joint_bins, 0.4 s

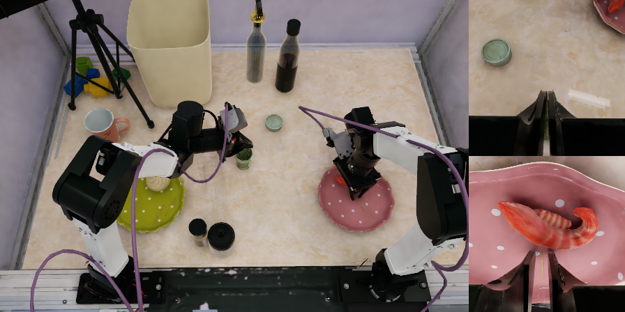R joints 9 93 50 -43 -1 -15, 233 -274 21, 4 3 -100, 41 -91 -1, 12. L joints -28 104 47 35 43 16, 341 0 101, 27 -92 -27, -96 -28 0, 0. Camera -159 30 953, 48 1 -88, -1 -100 -1

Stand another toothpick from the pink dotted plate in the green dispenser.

128 128 128 128 128 128 30 128 128 127 128 128 128 0
